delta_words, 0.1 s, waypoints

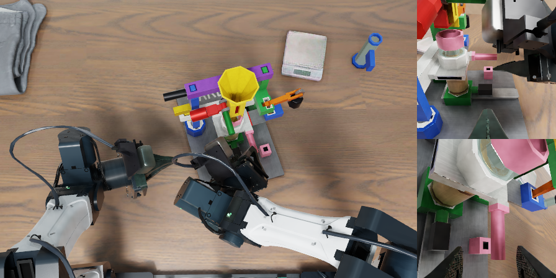R 77 818 245, 24 50 83, 69 -69 21, 40. L -75 781 224, 94 20 29, 29 0 -96, 0. Camera 925, 0 95 33, 100 0 0

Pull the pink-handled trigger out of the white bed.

R right 8 up 1 away 3 tipaway 1 cw 2 tipright 1 open 1 L down 2 near 4 tipaway 0
